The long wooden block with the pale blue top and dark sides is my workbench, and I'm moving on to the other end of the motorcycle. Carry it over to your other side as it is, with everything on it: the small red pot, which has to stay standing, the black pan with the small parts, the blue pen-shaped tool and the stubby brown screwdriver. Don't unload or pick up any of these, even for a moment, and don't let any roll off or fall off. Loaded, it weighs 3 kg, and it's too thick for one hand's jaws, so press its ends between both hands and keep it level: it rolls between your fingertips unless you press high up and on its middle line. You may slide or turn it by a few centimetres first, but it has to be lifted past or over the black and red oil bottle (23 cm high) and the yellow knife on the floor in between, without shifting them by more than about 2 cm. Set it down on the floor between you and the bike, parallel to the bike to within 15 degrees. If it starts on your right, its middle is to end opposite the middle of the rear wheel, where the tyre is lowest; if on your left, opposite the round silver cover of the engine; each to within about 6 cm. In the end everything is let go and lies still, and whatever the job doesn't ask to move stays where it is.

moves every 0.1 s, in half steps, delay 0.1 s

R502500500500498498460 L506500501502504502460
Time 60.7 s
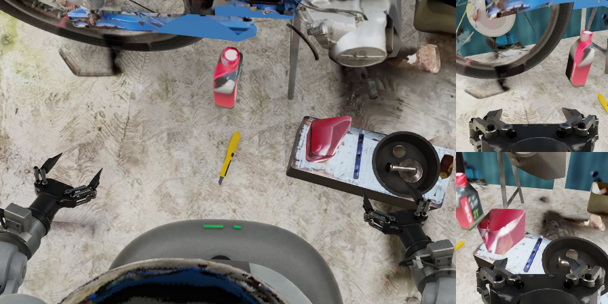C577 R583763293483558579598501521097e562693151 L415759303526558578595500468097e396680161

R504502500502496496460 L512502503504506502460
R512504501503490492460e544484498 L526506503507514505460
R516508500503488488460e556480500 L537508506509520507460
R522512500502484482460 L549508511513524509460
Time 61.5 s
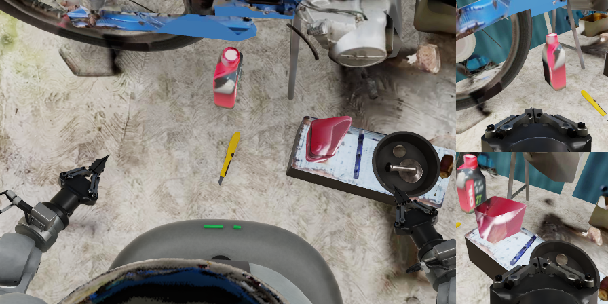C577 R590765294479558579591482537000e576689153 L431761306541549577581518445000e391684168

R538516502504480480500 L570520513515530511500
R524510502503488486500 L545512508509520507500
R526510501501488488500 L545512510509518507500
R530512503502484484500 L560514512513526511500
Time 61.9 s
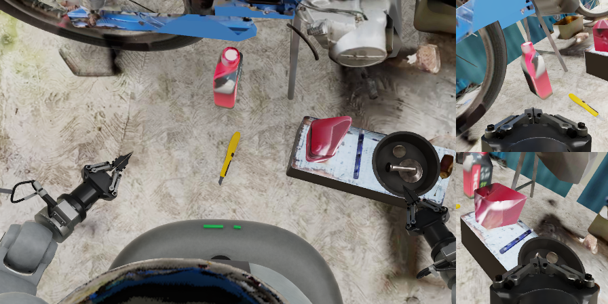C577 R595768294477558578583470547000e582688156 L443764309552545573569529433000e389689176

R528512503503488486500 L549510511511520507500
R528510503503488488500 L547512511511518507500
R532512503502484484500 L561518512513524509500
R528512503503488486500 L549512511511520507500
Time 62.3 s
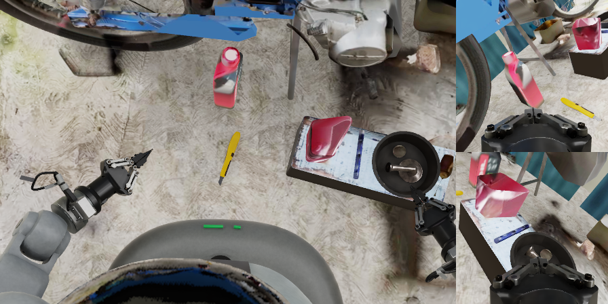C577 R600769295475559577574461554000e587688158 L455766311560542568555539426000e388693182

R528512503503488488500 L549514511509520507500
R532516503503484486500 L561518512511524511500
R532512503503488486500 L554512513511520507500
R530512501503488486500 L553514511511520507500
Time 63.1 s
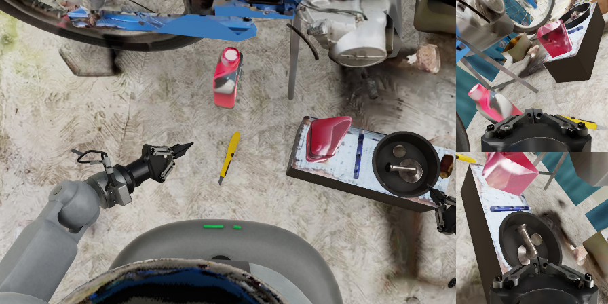C577 R612774296473561575553445564000e596687166 L477771316574540554526557422000e391704199

R533514505503488486500 L556516513511520507500
R532514503503488486500 L553518511511520509500
R532516501502484484500 L562522514513524511500
R532514503503488488500e532486523 L556516513511520507500
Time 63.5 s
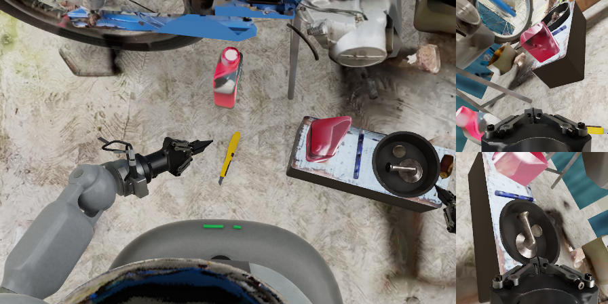C577 R618777296472562573540438568000e600687170 L489775318579541545509565425000e395709209

R530514503503488488500e535482525 L551520511509520507500
R532522499502484484500 L559524510511524511500
R528516501503488486500 L551516511511520507500e510508559
R530516501501488486500e531484527 L551518509511522507500e509504565
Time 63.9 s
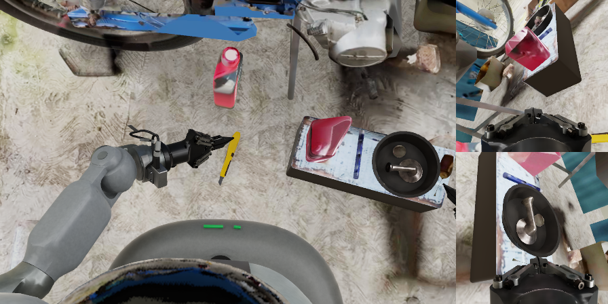C577 R624780297471563572526433569000e606685175 L501778321583542536494572430000e400713220

R530518503502484484500e540478534 L555528511513526513500
R526516501501486486500 L547518511511520507500
R526520497501486488500 L547518509511520507500
R530522501504482483500e530484537 L553530511513526513500e522496578
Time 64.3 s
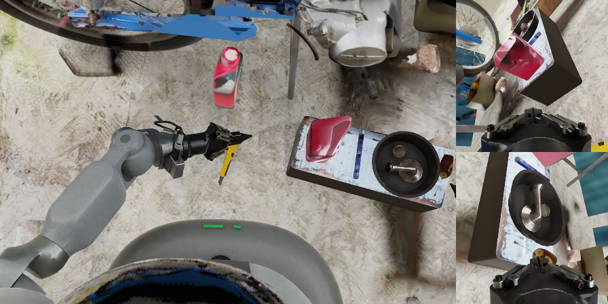C577 R629783298470564571512429570000e611682180 L511782323586545526479576439000e404714232

R526514501503490488500e535472531 L545514510509518507500e509490565
R521518494499490488500 L535518507509518507500
R522520498500484484500 L541530504513524511500
R524520502503486486500e522486538 L551524511511518507500
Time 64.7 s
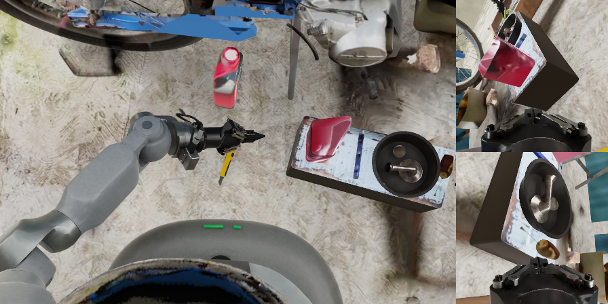C577 R633786298470566569498427568000e616680186 L520786325586549517465579450000e408713244

R522516502503492490500e526480536 L541522508504510504500e522490554
R517520492497492490500 L530524501502506504500e511486549
R514520495498496496500 L520522504
R512514503 L520518500
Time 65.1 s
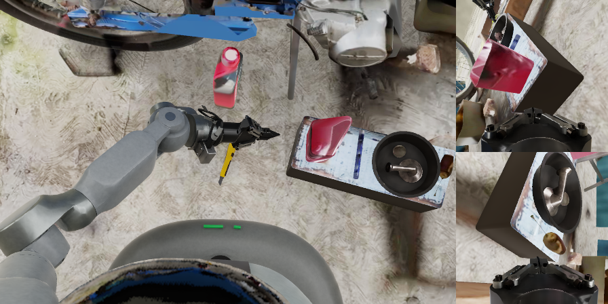C577 R637789298470567568489427567000e619678192 L528789326586550513459580457000e413712254

R510516499e511494525 L516514500
R506514497e515488525 L513512505e503490526
R509516493 L511510505e499486530
R508510497 L504510500
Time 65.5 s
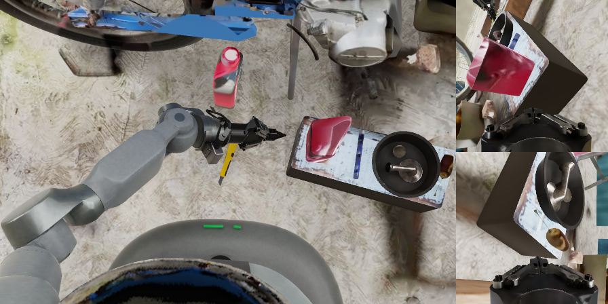C577 R639791299470566568489426567000e620678196 L532792327586550512459580457000e416711257

R504508500 L504510500
R500512500e508494517 L508510501
R500510500e510490519 L508506501e504490520
R501508494 L502504502e498490518
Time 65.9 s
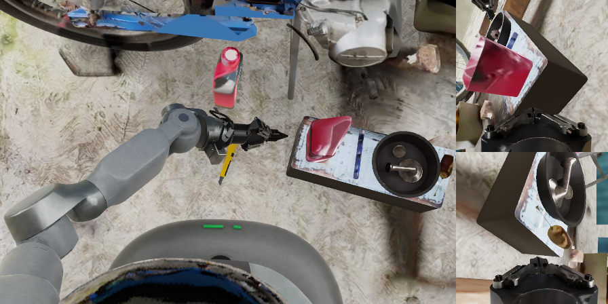C577 R639793300470566569489426566000e621679198 L534793326586550512459580456000e417711260

R504504496 L498504500
hold
hold
hold
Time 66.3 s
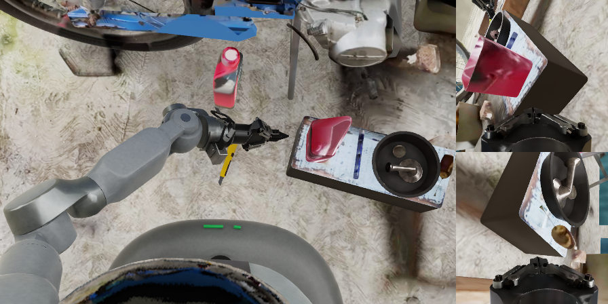C577 R639793299470567568489427567000e621678200 L534794326585551512459580457000e416709262

hold
Le490484525
Le483466548
L496504500e484458558
L496504498e490456557
L496504496e496454557
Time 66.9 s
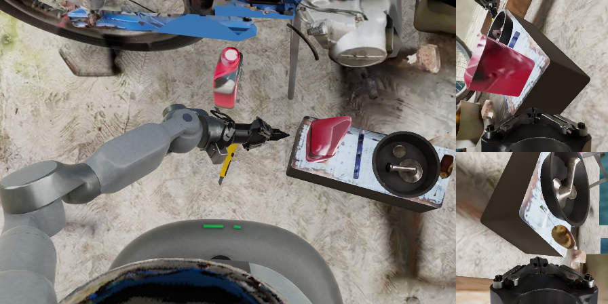C577 R640793299470567568489427567000e621678200 L534793327586550513460580456000e414703270

L496504496e502454558
L497504494e510454555
L499504494e516454555
L501502494e523454552
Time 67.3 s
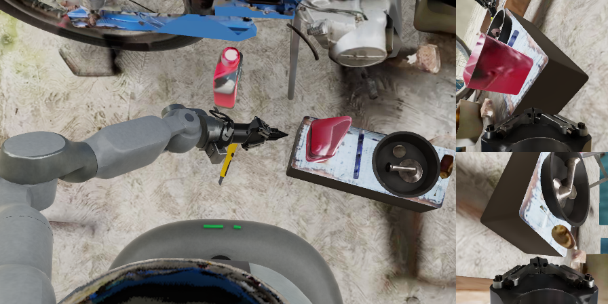C577 R640793299470567568489427567000e621678200 L534794327586550513460580456000e415694282

L500502496e529454549
L498502496e535454547
L499504494e540456542
L497504494e544458538
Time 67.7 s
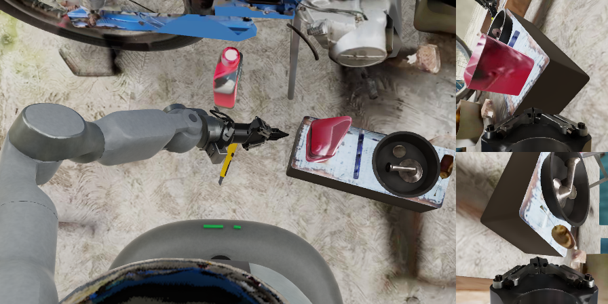C577 R640793299470567568489427567000e621678200 L534793327586550513460580456000e421684292

L499504494e550460535
L498504496e553462531
L499502494e559464526
L496502496e562466522
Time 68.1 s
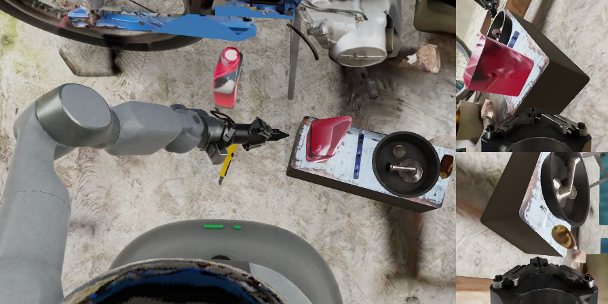C577 R640793299470567568489427567000e621678200 L534793327586550513460580456000e431676298

L497502494e564470518
L497504492e557478510
L499504492
L499502494
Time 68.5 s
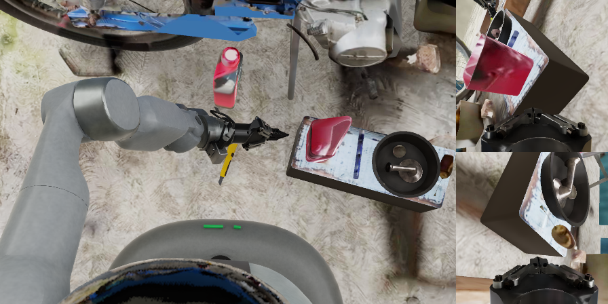C577 R640793299470567568489427567000e621678200 L534794327585550513459580457000e442671302

L500500498
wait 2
Re516478517
Re528460537
R499504490e531450549
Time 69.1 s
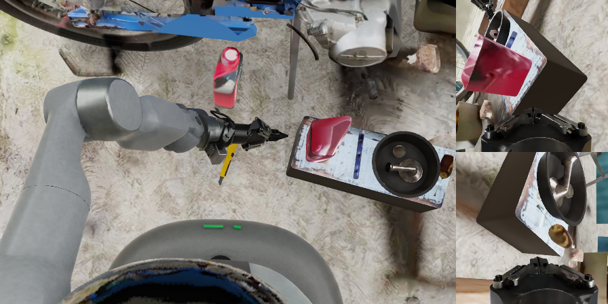C577 R640793300471565570490425566000e623676202 L534794327585551512459580457000e443671302

R498508484496496496500e527454552
R496510482494496499500e522458556
R494510482494496499500e516464561
R498512480494496499500e513468565
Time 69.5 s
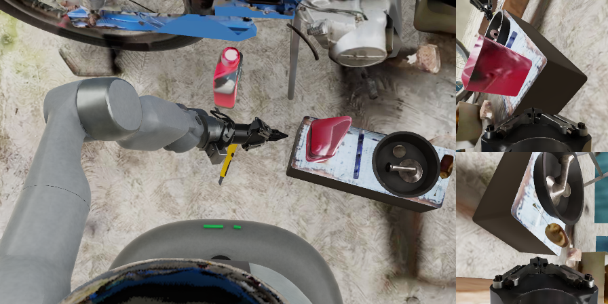C577 R640792302471565570490425565000e628667213 L534794327585551512459580457000e443671302

R495514474494496499500e507474568
R499516474494496499500e501478570
R497514472494496499500e497484571
R495516474494496499500
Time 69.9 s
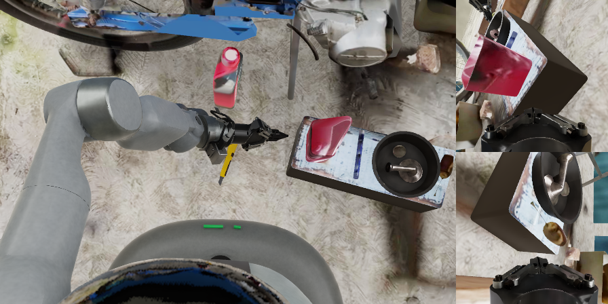C577 R640791302471565571489425565000e629662226 L534794327585551512459580457000e443671302

R491518475492496501500
R495508490
hold
hold
